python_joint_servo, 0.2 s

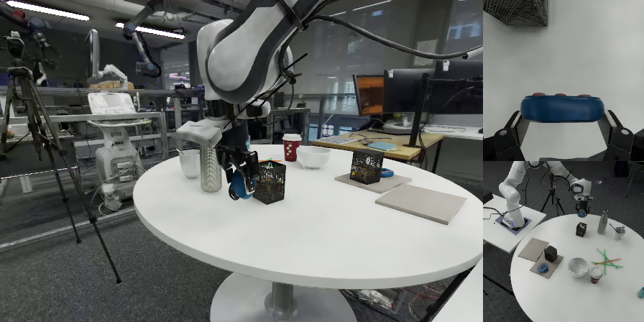R joints 69 37 -35 -104 15 130 115, 522 349 93, 3 -18 -98, -100 -7 -2, 78. Camera 71 625 300, 82 -51 -26, -53 -85 1
arm.servo_j([1.196, 0.643, -0.614, -1.822, 0.261, 2.274, 2.012])
arm.gripper.move(0.078)

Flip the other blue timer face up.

arm.servo_j([1.264, 0.738, -0.651, -1.740, 0.066, 2.161, 2.051])
arm.gripper.move(0.038)
